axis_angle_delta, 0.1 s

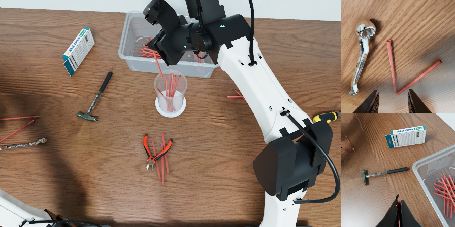R 442 58 268, 28 73 -62, 89 -44 -12, 3. L 273 521 71, 20 -28 -94, 80 60 -1, 27. Camera 1 -2 858, 40 1 -91, 4 -100 0

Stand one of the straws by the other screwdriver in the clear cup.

right position: -0.3 -0.4 -0.4; rotation: 0.11 -0.99 -0.05 0.6; gripper: 0.0
left position: -0.2 0.1 -0.7; rotation: -0.14 0.12 0.98 0.6; gripper: 1.5
